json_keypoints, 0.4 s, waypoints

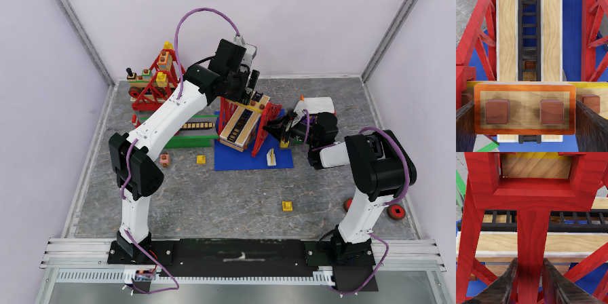R 397 -102 132, 47 88 0, 88 -47 0, 16. L 447 -7 240, 66 -35 -66, -47 -88 1, 63. Camera -110 4 850, 49 3 -87, 1 -100 -3
{"right": {"points": [341.3, -208.0, 132.1, 381.6, -93.6, 131.7, 413.4, -110.4, 131.7]}, "left": {"points": [367.2, 35.0, 319.3, 427.2, -44.3, 240.3, 466.1, 29.3, 239.8]}}

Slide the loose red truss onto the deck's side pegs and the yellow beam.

{"right": {"points": [346.9, -198.6, 130.9, 393.9, -87.8, 130.5, 411.8, -97.2, 130.5]}, "left": {"points": [366.9, 36.3, 318.3, 430.3, -37.9, 240.3, 463.1, 23.0, 239.7]}}
